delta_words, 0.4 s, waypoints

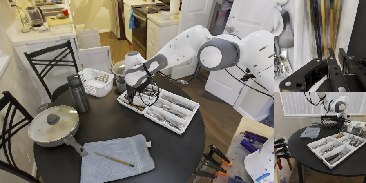R -50 720 776, -6 100 -3, -49 -5 -87, 14. Camera 785, -1 63 77, 100 1 0

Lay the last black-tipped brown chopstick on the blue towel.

R left 2 down 29 away 3 tipaway 0 open 1
